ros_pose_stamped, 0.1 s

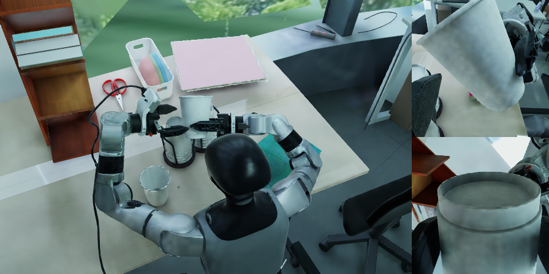R 293 -7 282, 36 93 0, -67 26 70, 69. L 297 32 317, -2 -97 -23, -99 -1 14, 84. Camera -391 246 1117, 58 -25 -77, -38 -92 1
right_pose: {position: {x: 0.2926, y: -0.0070, z: 0.2816}, orientation: {x: -0.151, y: 0.690, z: 0.590, w: 0.392}}
right_gripper: {position: 0.0693}
left_pose: {position: {x: 0.2973, y: 0.0317, z: 0.3175}, orientation: {x: 0.588, y: -0.521, z: 0.399, w: 0.473}}
left_gripper: {position: 0.0836}

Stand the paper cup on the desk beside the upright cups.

right_pose: {position: {x: 0.2942, y: -0.0078, z: 0.2799}, orientation: {x: -0.340, y: 0.625, z: 0.444, w: 0.545}}
right_gripper: {position: 0.0632}
left_pose: {position: {x: 0.2963, y: 0.0281, z: 0.3172}, orientation: {x: 0.586, y: -0.519, z: 0.401, w: 0.475}}
left_gripper: {position: 0.0842}
